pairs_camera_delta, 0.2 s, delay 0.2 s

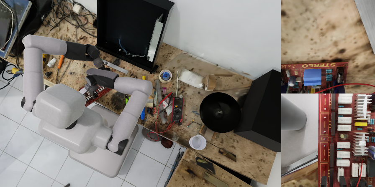R -323 15 1478, -19 39 90, -60 -77 20, 18. L -223 -105 1505, 28 57 77, 80 -58 15, 43. Camera 1482, 0 -25 -97

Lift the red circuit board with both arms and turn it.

R: position x=-1 y=+6 z=+18 rotation rx=-0.3 ry=+0.0 rz=+0.0 grip=-1 | L: position x=-1 y=+6 z=+18 rotation rx=-0.3 ry=-0.3 rz=+0.0 grip=+2
